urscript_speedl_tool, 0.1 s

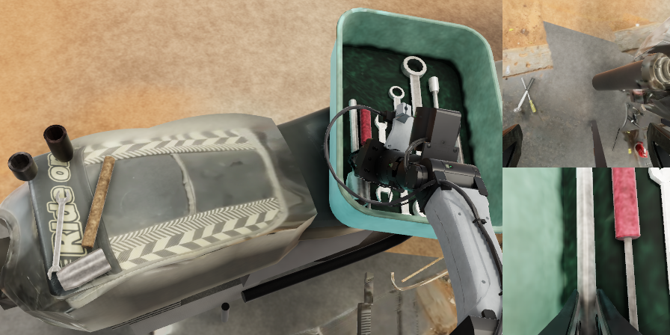R 292 711 406, -27 78 57, 92 38 -9, 15. L -410 583 118, -13 89 44, 97 2 25, 98. Camera 752, 12 88 46, 99 -13 0

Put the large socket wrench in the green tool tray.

speedl(in_tool([-0.011, 0.011, 0.021, 0.00, 0.00, 0.00]), a=5) # right
rq_move(255) # right
speedl(in_tool([0.000, 0.000, 0.000, 0.00, 0.00, 0.00]), a=5) # left
rq_move(0) # left
